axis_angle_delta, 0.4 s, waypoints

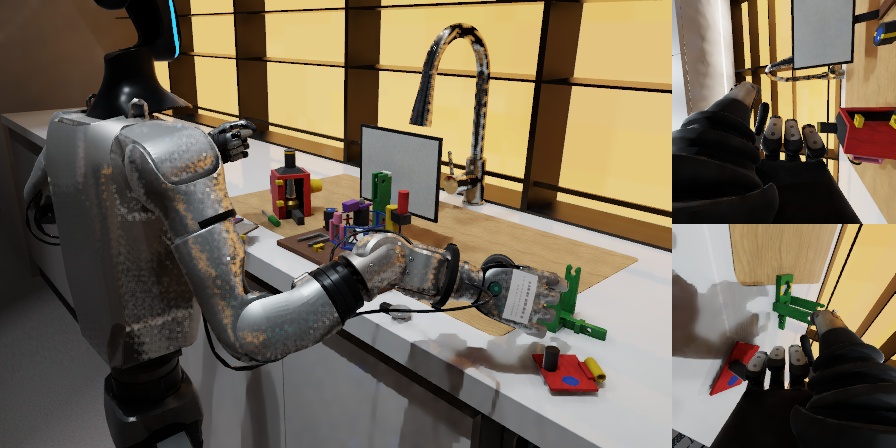R 368 -340 77, 92 27 -28, -25 96 10, 26, tips -6 -75 142, -5 -116 143, 3 -82 91, 19 -84 92, 32 -91 85. L 314 224 201, 54 -73 42, 76 63 12, 16, tips -2 87 136, -1 119 138, 6 89 85, 19 95 84, 32 100 78. Camera -221 -670 378, 60 73 -33, 77 -64 0

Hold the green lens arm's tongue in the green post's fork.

right position: 1.0 -0.9 -0.7; rotation: -0.28 0.40 -0.87 6.0; gripper: 3.0; thumb: 0.0 -0.1 0.0; index: 0.0 0.1 0.0
left position: 0.3 2.2 0.5; rotation: 0.72 -0.12 0.68 8.6; gripper: 2.0; thumb: 0.0 0.1 0.0; index: 0.0 -0.1 0.0; middle: 0.0 0.0 0.0; ring: 0.0 0.0 0.0
